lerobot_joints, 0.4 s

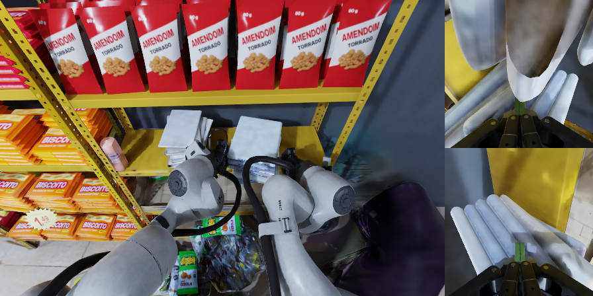R joints -22 -59 23 -161 63 150 48, 443 -287 89, 82 14 -55, -56 5 -82, 0. L joints 16 -20 -59 -132 -60 178 -63, 505 -97 88, 72 -47 -51, 56 -4 83, 0. Camera -62 -47 752, 66 -3 -75, -8 -100 -3
{"right_j1.pos": -21.7, "right_j2.pos": -59.3, "right_j3.pos": 22.9, "right_j4.pos": -160.9, "right_j5.pos": 62.7, "right_j6.pos": 150.2, "right_j7.pos": 47.7, "right_grip.pos": 0, "left_j1.pos": 15.7, "left_j2.pos": -20.4, "left_j3.pos": -59.2, "left_j4.pos": -132.0, "left_j5.pos": -60.4, "left_j6.pos": 178.4, "left_j7.pos": -62.7, "left_grip.pos": 0}

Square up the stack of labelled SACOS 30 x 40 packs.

{"right_j1.pos": -21.2, "right_j2.pos": -59.7, "right_j3.pos": 22.2, "right_j4.pos": -161.0, "right_j5.pos": 62.6, "right_j6.pos": 149.2, "right_j7.pos": 47.7, "right_grip.pos": 0, "left_j1.pos": 15.2, "left_j2.pos": -19.4, "left_j3.pos": -59.0, "left_j4.pos": -131.2, "left_j5.pos": -60.5, "left_j6.pos": 178.5, "left_j7.pos": -62.2, "left_grip.pos": 0}
